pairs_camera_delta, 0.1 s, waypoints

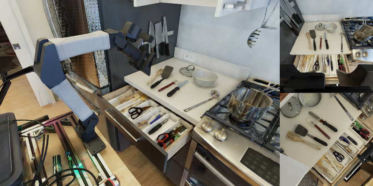R 17 -107 777, 58 26 78, 65 43 -63, 73. Camera 601, -1 -82 -57

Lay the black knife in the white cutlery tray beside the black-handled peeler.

position x=+8 y=+2 z=+10 grip=-22
